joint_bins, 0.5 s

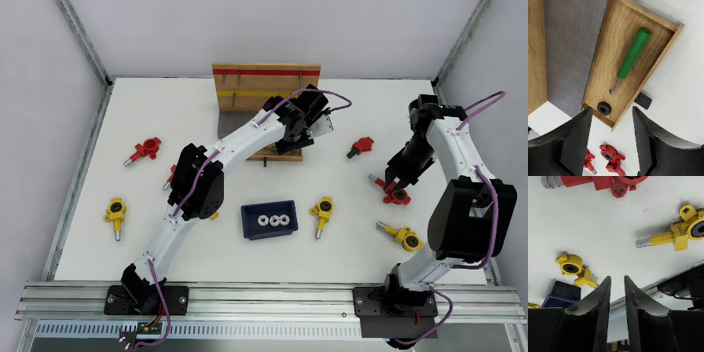R joints -6 94 77 -74 -1 42, 261 -307 125, -1 1 -100, -75 -67 0, 14. L joints -45 138 131 -59 -18 31, 426 -22 101, 49 -5 -87, -84 -32 -45, 44. Camera -174 16 938, 50 0 -87, 1 -100 0

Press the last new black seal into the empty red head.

128 128 128 128 128 128 36 131 112 107 138 108 67 124
